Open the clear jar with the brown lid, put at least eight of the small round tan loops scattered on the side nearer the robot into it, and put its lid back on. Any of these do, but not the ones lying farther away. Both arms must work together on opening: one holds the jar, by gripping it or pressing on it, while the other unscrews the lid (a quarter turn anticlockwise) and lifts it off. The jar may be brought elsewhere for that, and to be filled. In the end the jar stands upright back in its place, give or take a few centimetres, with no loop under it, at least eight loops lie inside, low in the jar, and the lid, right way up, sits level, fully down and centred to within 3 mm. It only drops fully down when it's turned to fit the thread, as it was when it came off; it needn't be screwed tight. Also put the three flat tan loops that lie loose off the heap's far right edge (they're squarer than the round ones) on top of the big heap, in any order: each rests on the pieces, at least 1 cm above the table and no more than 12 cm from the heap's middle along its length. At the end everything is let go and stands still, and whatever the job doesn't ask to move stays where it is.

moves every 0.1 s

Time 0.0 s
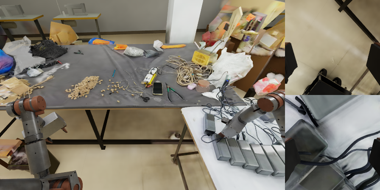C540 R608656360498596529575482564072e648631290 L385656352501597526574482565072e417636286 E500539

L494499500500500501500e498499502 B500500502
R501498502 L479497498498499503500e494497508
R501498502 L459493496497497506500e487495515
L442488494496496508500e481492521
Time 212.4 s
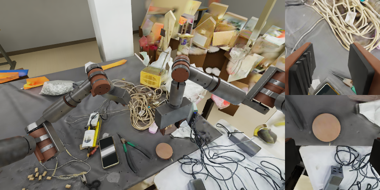C541 R530632342500600500589500546072e602585335 L470628383518590539591500459033e403606323 E500539

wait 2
R496510503500501501500e498505499
R486536510499504501500e494517495
R481564516499506501500e488528490
R484580516499506500500e486535486
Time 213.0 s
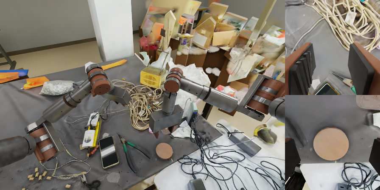C541 R524646347498600500591502541072e600590333 L470628383518590539591500459033e403606323 E500539

R492576512499505498500e487532486
R497551505500503498500e491521490
R500520499e497508496
R499503499
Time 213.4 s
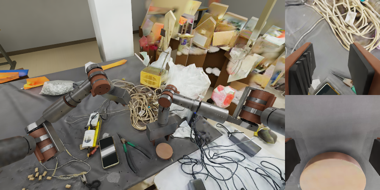C541 R522669350500600499593500536072e596600329 L470628383518590539591500459033e403606323 E500539

hold
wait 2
R500502499
R501503498
R501502498
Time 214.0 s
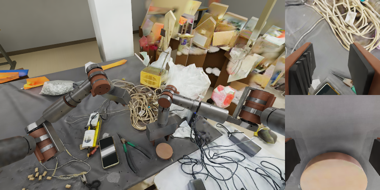C541 R522669349500600500593500536072e596600329 L470628383518590539591500459033e403606323 E500539

R501502499
R501503499
R500502498
R500502498
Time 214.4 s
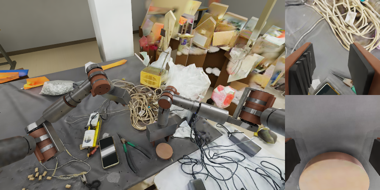C541 R522670349500600499593500536072e597600328 L470628383518590539591500459033e403606323 E500539

R500502499
R501502499
R501502499
R500502498
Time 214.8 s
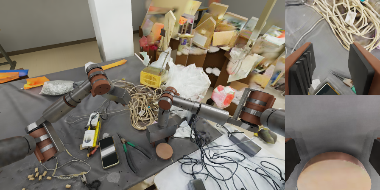C541 R522671348500600499593500536072e597601328 L470628383518590539591500459033e403606323 E500539

hold
R501501499
R501502499
R500502499
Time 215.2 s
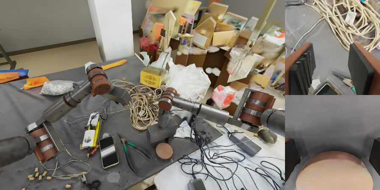C541 R522672348500600499593500536072e597601328 L470628383518590539591500459033e403606323 E500539

R500502499
hold
hold
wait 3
R501500499
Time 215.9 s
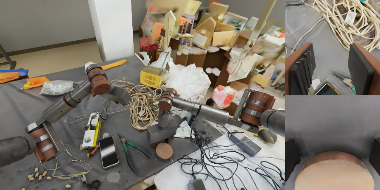C541 R522672348500600500593500536072e597601328 L470628383518590539591500459033e403606323 E500539

R501500498
R501500498
R501500498
R501500498
